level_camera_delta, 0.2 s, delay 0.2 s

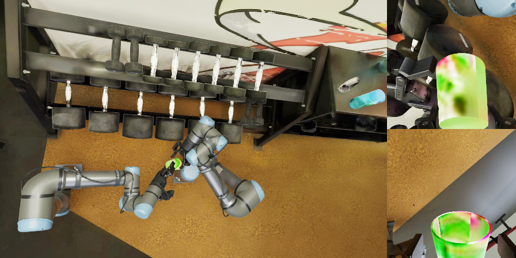R 248 1311 56, -41 58 -70, 47 -53 -71, 84. L 210 1297 45, 49 49 72, -49 84 -24, 53. Camera 1757, 25 95 19, 97 -26 0

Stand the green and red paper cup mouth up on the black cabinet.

R493510487500500500496 L500500500500500500460
